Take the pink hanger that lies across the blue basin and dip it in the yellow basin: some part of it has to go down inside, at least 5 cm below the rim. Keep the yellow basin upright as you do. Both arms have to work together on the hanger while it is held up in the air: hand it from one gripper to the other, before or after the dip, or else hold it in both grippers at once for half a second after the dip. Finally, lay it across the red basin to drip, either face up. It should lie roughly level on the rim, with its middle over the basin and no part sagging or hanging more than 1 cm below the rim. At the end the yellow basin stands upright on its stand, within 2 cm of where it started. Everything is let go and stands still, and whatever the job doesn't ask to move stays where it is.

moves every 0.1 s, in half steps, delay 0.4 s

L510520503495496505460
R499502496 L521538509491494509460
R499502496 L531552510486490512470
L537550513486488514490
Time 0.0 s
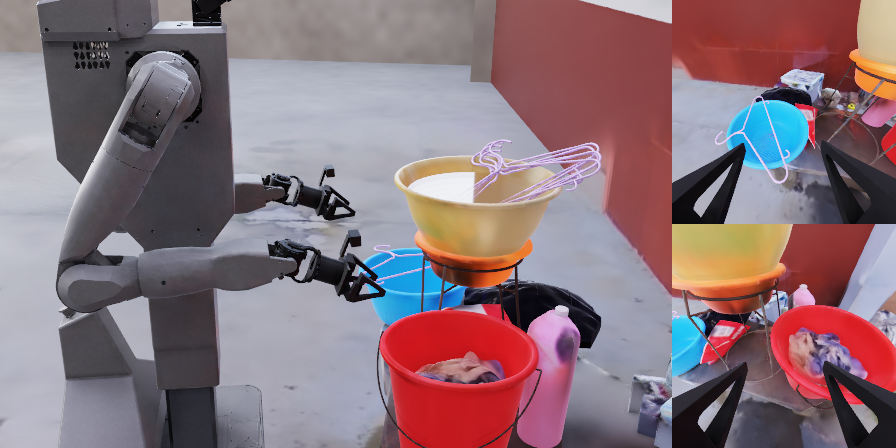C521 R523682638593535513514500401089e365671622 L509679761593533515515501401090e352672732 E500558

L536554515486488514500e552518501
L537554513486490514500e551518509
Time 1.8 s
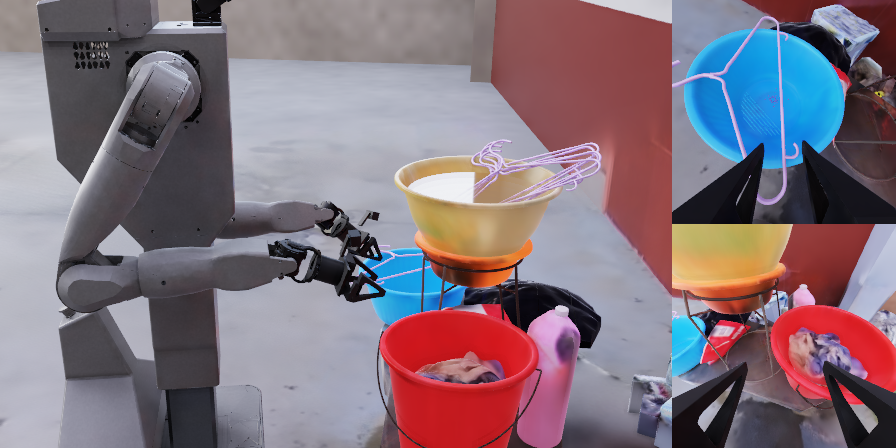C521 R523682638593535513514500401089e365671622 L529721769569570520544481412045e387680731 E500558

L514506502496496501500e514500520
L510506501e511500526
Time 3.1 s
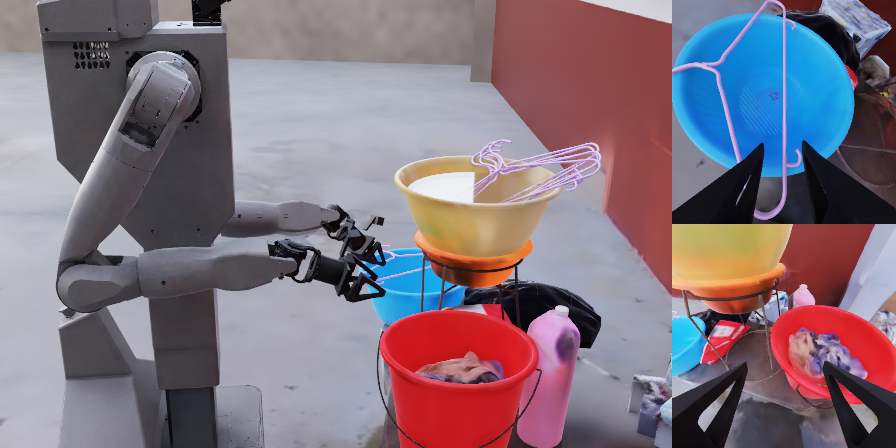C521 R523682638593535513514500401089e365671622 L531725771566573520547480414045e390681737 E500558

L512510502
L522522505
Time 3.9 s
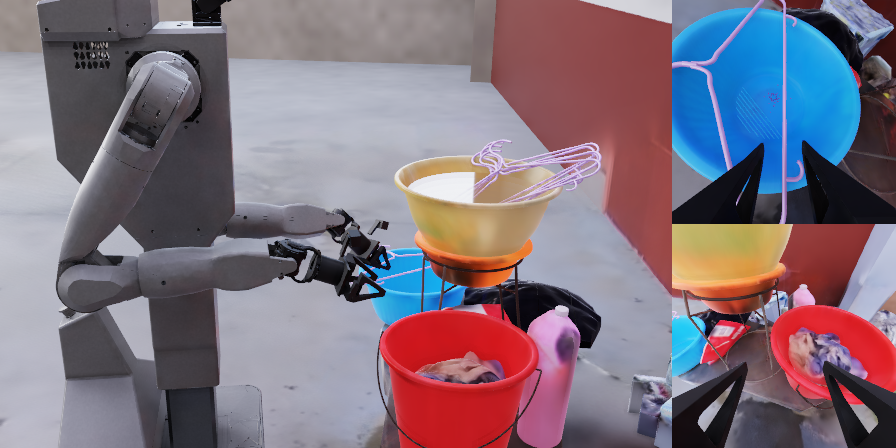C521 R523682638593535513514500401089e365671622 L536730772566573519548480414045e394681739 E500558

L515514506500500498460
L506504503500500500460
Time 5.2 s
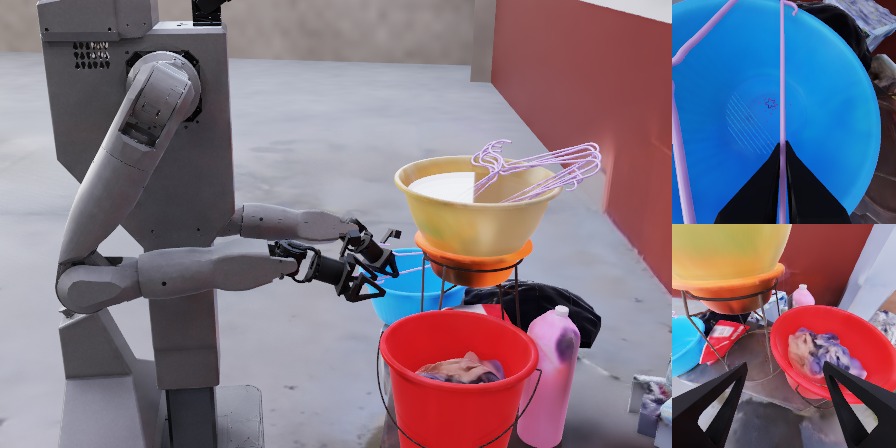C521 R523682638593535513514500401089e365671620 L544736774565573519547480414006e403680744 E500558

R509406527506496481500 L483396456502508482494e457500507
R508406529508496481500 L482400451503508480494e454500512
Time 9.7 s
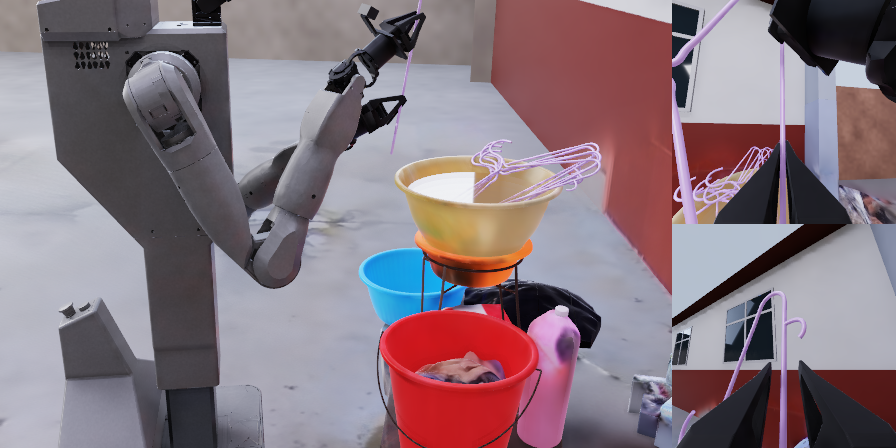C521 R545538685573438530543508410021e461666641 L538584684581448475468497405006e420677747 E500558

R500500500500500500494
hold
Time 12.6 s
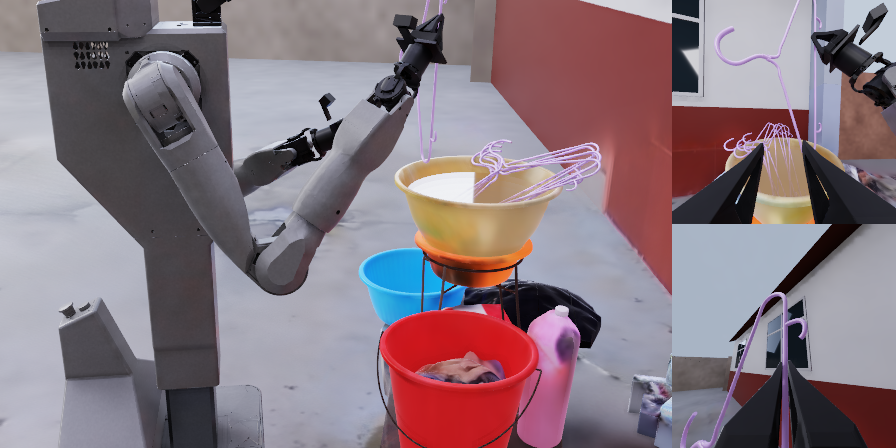C521 R556538672546430555577501437006e468662624 L523602705588460474471497404046e392676766 E500558

R521566478 L491528539505500511500
R511576489 L492522529503500508500
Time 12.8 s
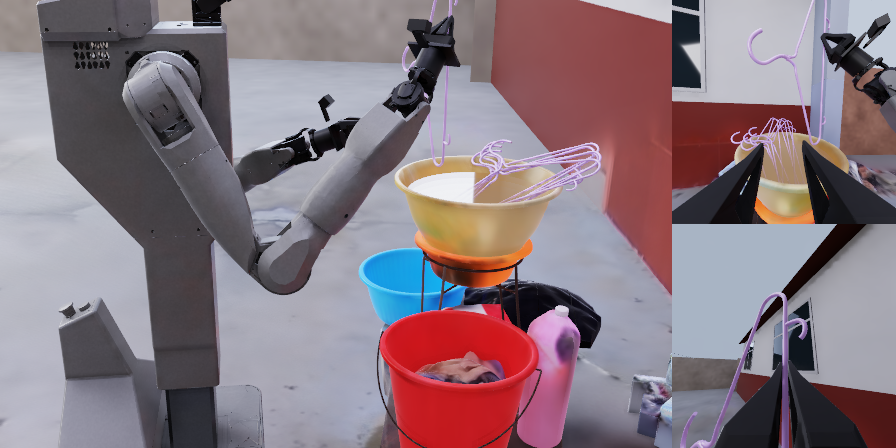C521 R561539667540428557582499442006e470661621 L522605710590464474471497404046e388675769 E500558

R507580495 L495518526503498506500e478492513
R502576496 L496510514
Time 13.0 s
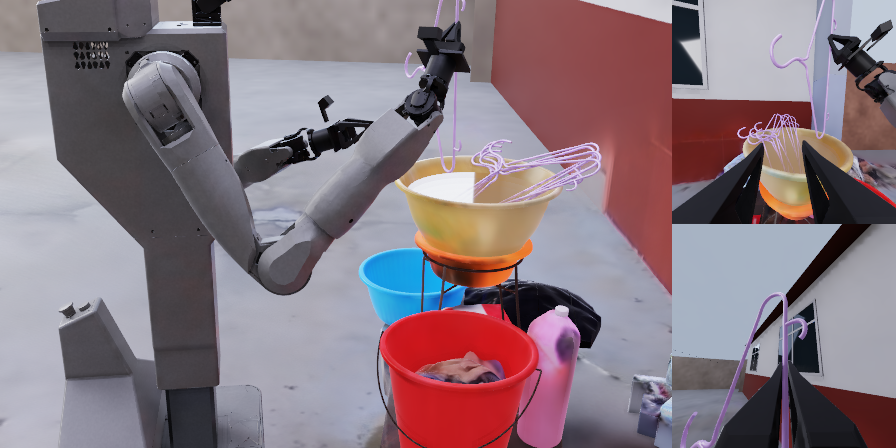C521 R564542663535427559584497446006e470660619 L521608714591467475472498404046e385674773 E500558

R500576498 L497504506
R502568500
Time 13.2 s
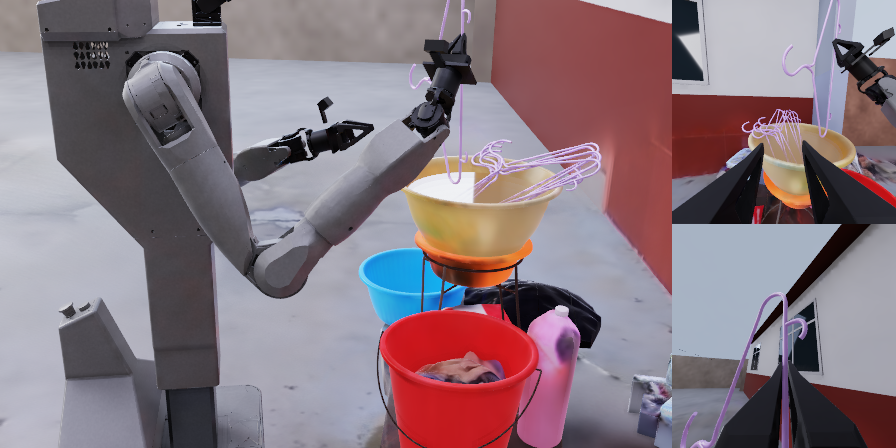C521 R566549662534427559585496447006e468662617 L520610718592470474472498404046e382672775 E500558

R504558499
R502530498
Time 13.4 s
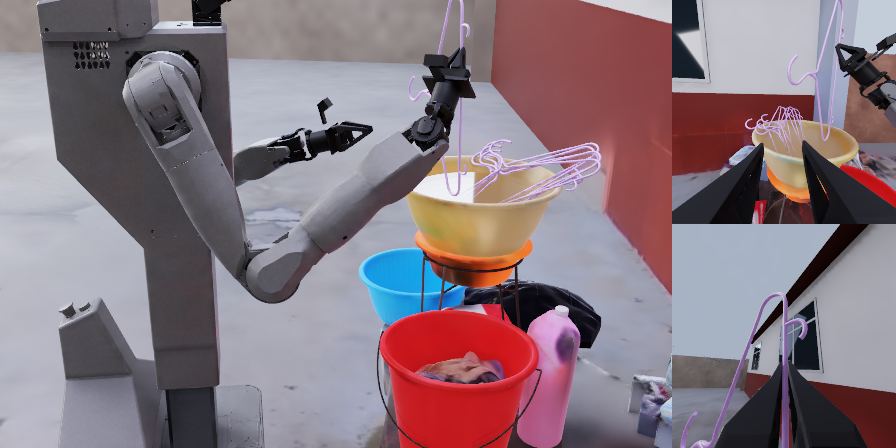C521 R565555661534427559585496447006e464664617 L520612720593472475473498404046e380672777 E500558

R502510500
R500468500
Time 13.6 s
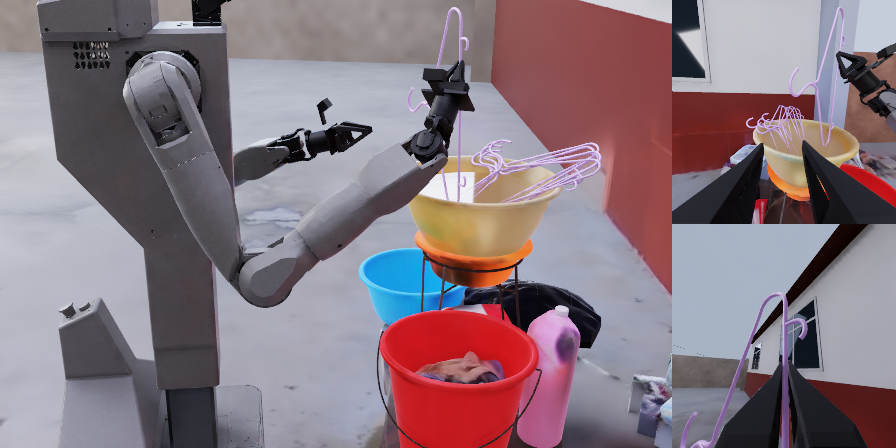C521 R566563661534427559585496447006e460667616 L519612720593472475473498404046e379672777 E500558

R498436500
R496426499
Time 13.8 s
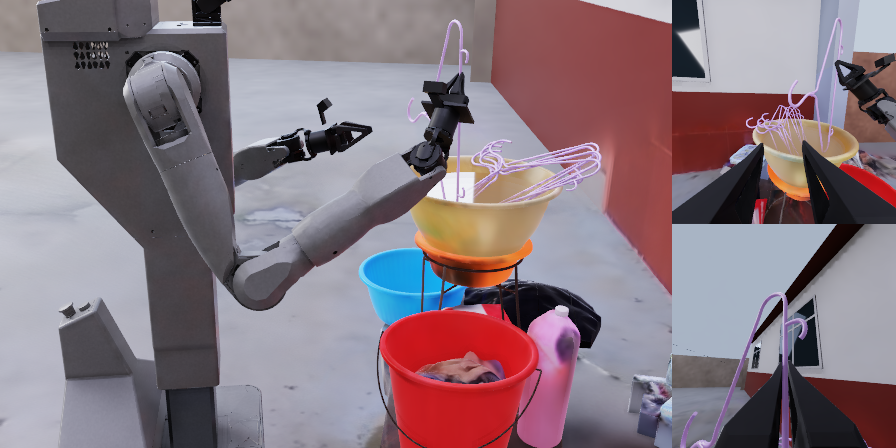C521 R566568661535427559585497447006e458668616 L519612720593472475473498404046e379672777 E500558

R496420499
R498422498
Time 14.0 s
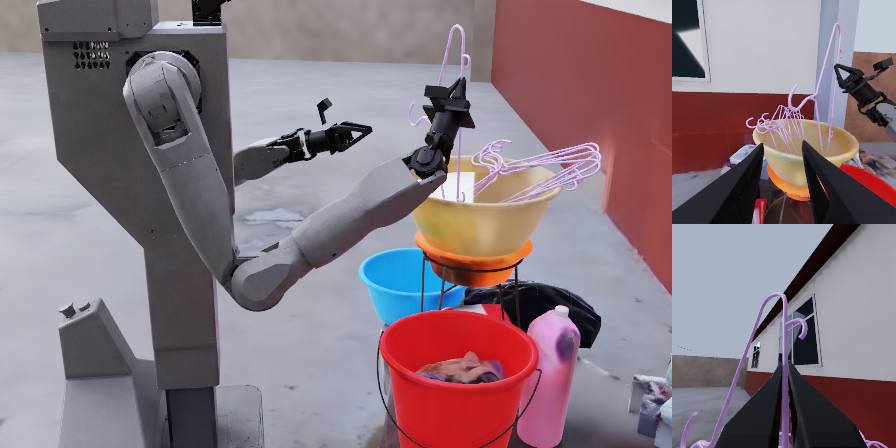C521 R567569661535428560585498447006e457668616 L519612720593472475473498404046e379672777 E500558

R499418496
R495412493
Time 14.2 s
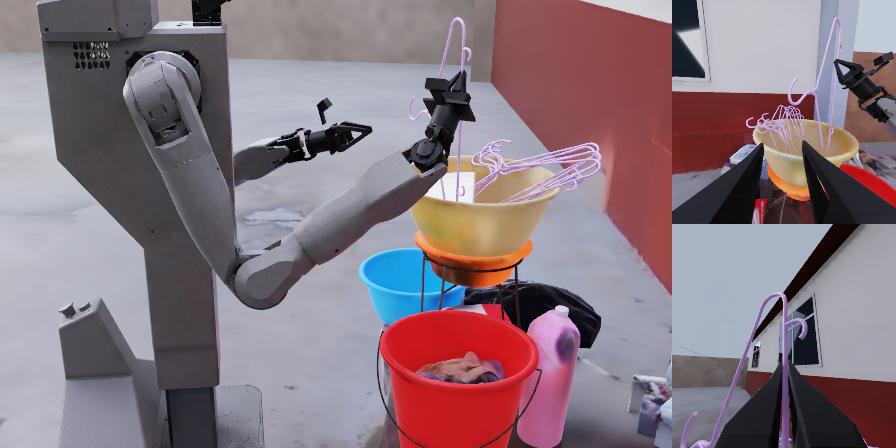C521 R567564662535428560585498447006e460667617 L519612720593472475473498404046e379672777 E500558

R495412489e549468510
R496414487e547466510
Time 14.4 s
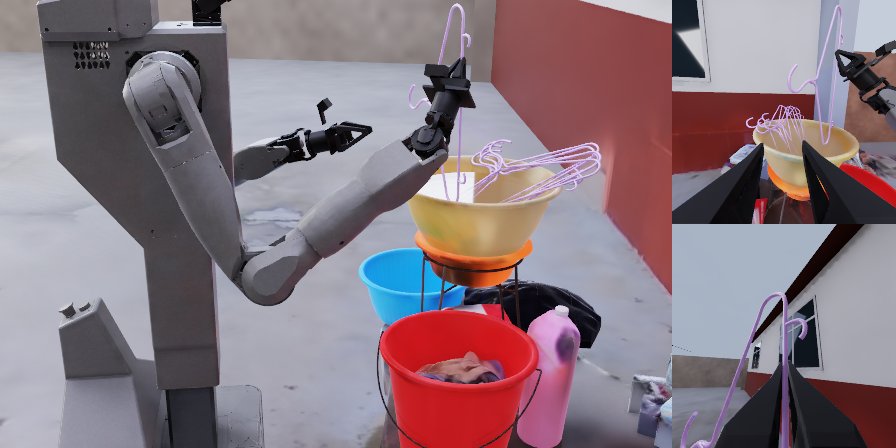C521 R567558662535428560585498447006e463665617 L519612720593472475473498404046e379672777 E500558

R491436463501502504494
R485460442501504510494
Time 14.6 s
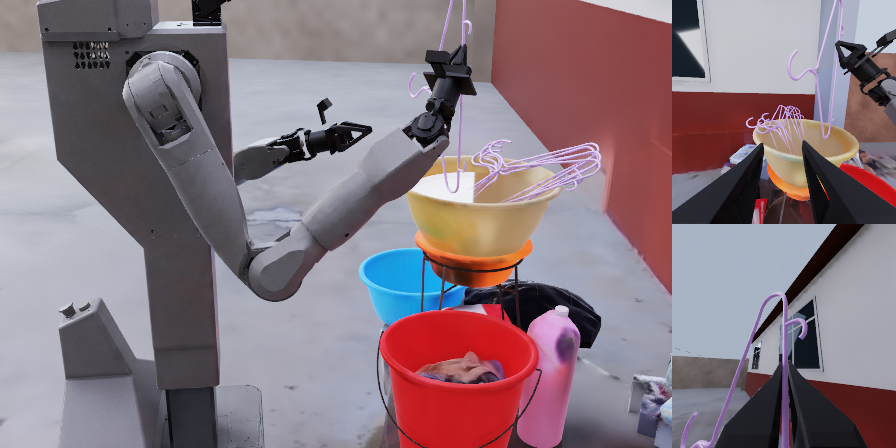C521 R566551662535428560585498447006e467662618 L519612720593472475473498404046e379672777 E500558

R484476433501504510494
R488506438498504512494
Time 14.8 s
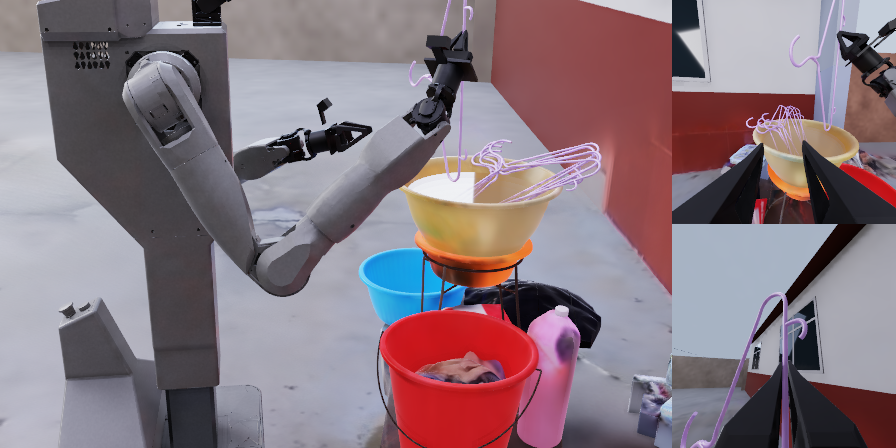C521 R566543661535428560585498447006e471660618 L519612720593472475473498404046e379672777 E500558

R486526438500504512494
R486538436500506512494
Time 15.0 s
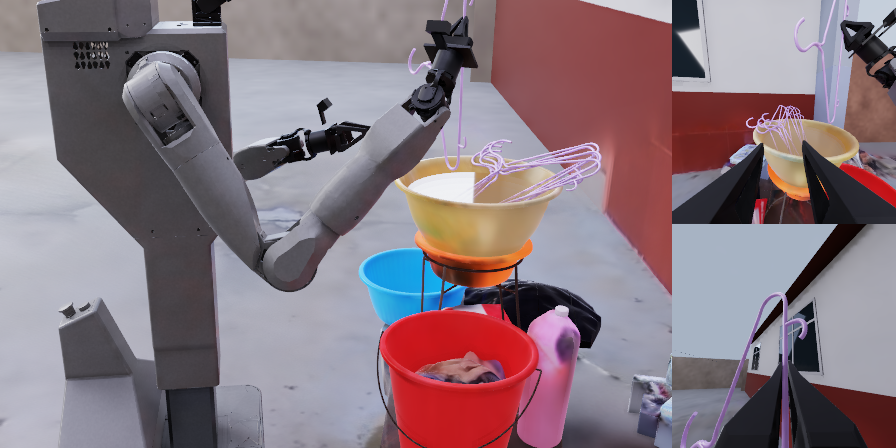C521 R565537658537428559585499447006e474658617 L519612721593472475473498404046e379672777 E500558

R488540436500506514494
R486538436498504514494
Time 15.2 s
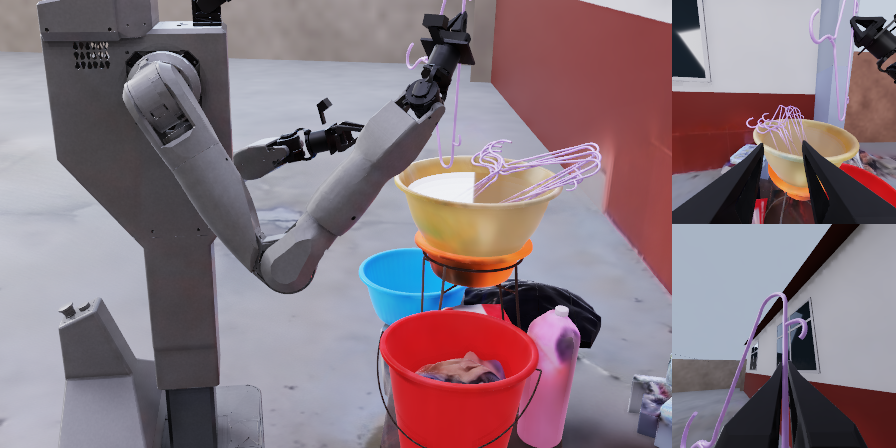C521 R564535651540430559584502446006e473658615 L519612721593472475473498404046e379672777 E500558

R484534435498504512494
R486536436498506514494
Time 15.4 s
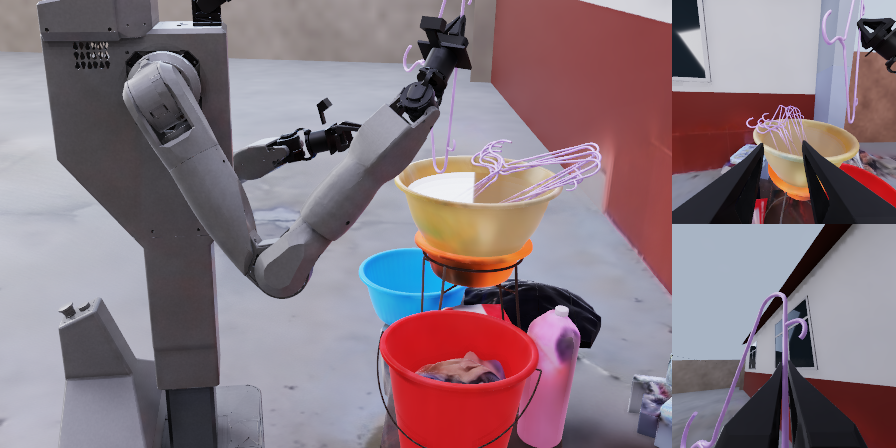C521 R562537645543431558583506445006e470659612 L519612721593472475473498404046e379672777 E500558

R486538438500506514494
R486536438500504512494
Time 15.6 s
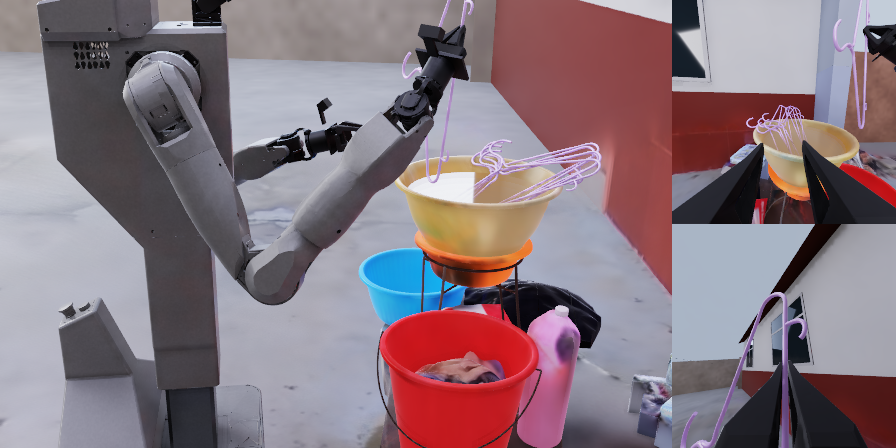C521 R561541638548433557582509443006e466661609 L519612721593472475473498404046e379672777 E500558

R488538436500504514494
R488538436498504514494
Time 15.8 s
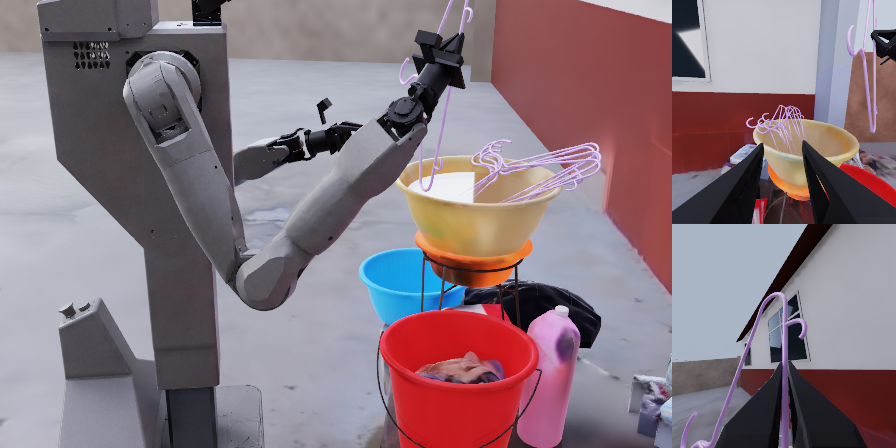C521 R560544631551435557580512442006e463663606 L519612721593472475473498404046e379672777 E500558

R486538438498506512494
R487544442498506514494e460512483
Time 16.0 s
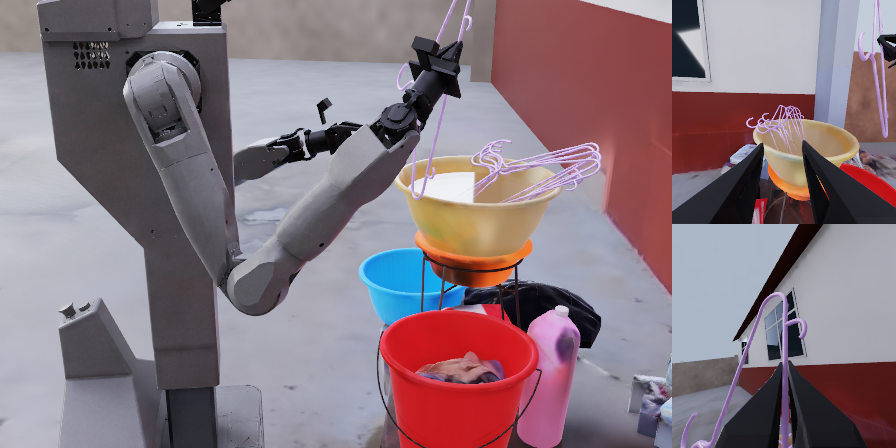C521 R558548625555438556579516440006e459665603 L519612721593472475473498404046e379672777 E500558

R489546444500504516494
R491546444500504516494
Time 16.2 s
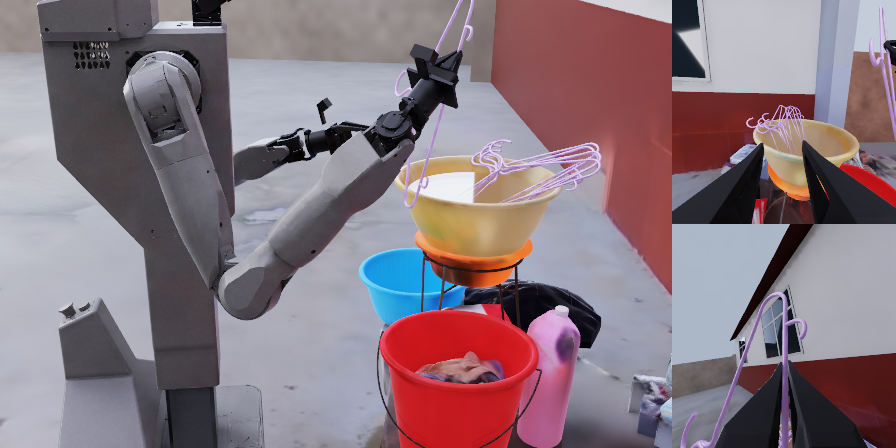C521 R557551619559440555577520439006e455666601 L519612721593472475473498404046e379672777 E500558

R493550447500506516494
R495556447500506516494
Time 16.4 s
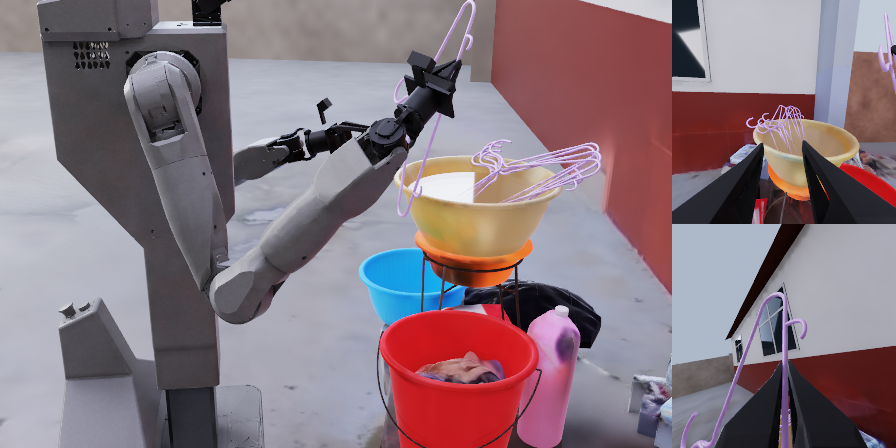C521 R556555612562443554574522437006e451667598 L519612721593472475473498404046e379672777 E500558

R494556449500506516494
R498560453500506516494
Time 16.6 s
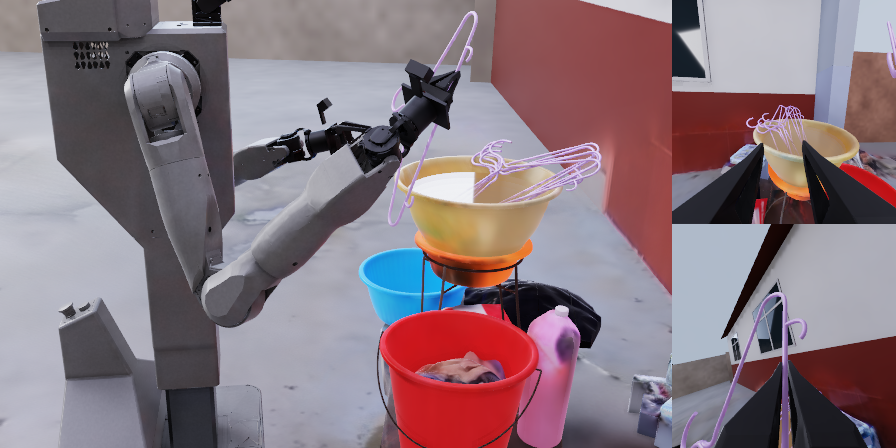C521 R555559606566447553572526436006e448668597 L519612721593472475473498404046e379672777 E500558

R502562456500506518494e448502467
R503566458500506518494e446500463
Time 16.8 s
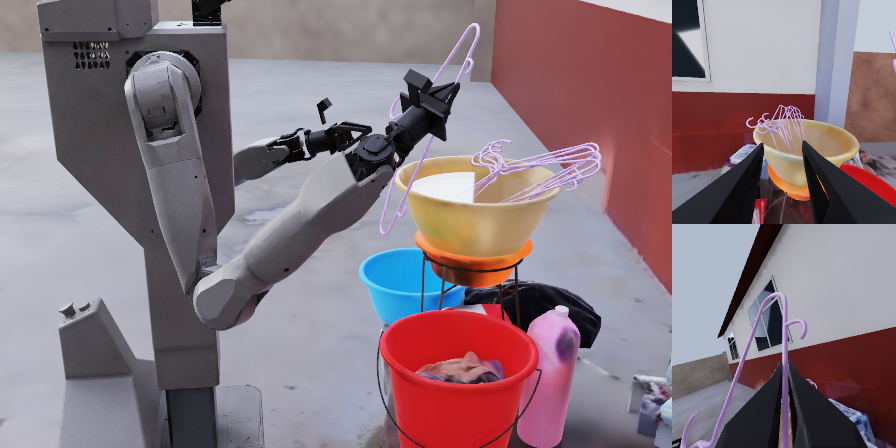C521 R554564601570450551569530435006e444669595 L519612721593472475473498404046e379672777 E500558

R505570458497508520494
R505570460498508518494
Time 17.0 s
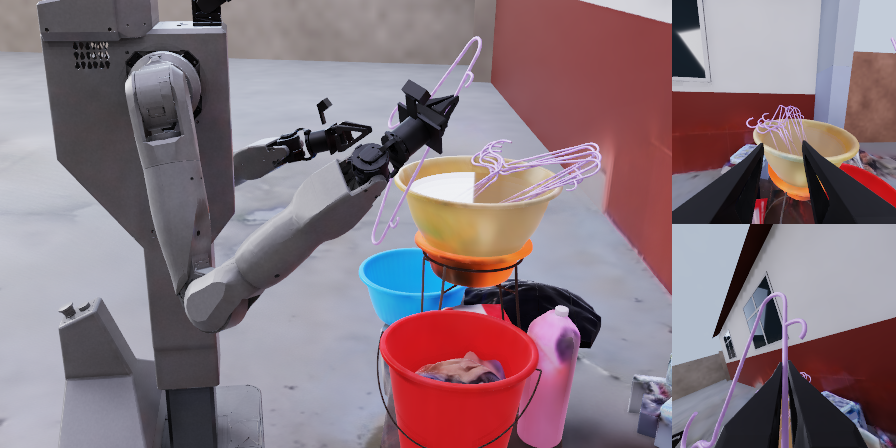C521 R553569596573453550567533433006e440670594 L519612721593472475473498404046e379672777 E500558

R506570469500506518494
R510574471499506520494
